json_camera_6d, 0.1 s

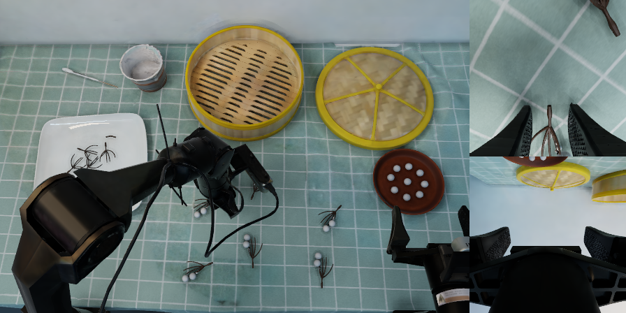R 317 95 695, 3 -79 61, -100 1 6, 99. L -37 80 875, 2 39 92, 55 77 -33, 26. Camera 855, -3 -38 -92
{"right": {"position": [0.317, 0.095, 0.695], "rotation": [0.051, 0.615, 0.787, -0.998, 0.010, 0.058], "gripper": 0.099}, "left": {"position": [-0.037, 0.080, 0.875], "rotation": [0.837, -0.509, 0.198, 0.546, 0.768, -0.334], "gripper": 0.026}}

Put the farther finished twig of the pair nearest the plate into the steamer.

{"right": {"position": [0.317, 0.095, 0.695], "rotation": [0.051, 0.615, 0.787, -0.998, 0.010, 0.058], "gripper": 0.099}, "left": {"position": [-0.038, 0.083, 0.881], "rotation": [0.831, -0.520, 0.197, 0.556, 0.765, -0.326], "gripper": 0.020}}
